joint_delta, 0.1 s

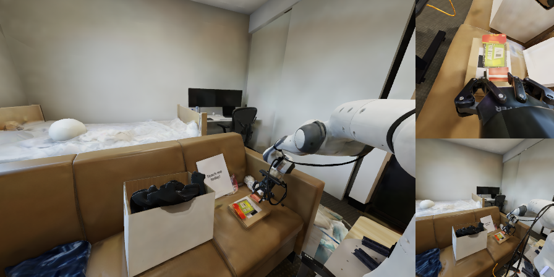R joints -39 90 0 -51 40 110 16, 548 -265 102, 10 69 -72, 97 10 23, 58. Camera 85 404 736, 81 -51 -29, -53 -85 1

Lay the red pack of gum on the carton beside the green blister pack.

R496572506610495476506460
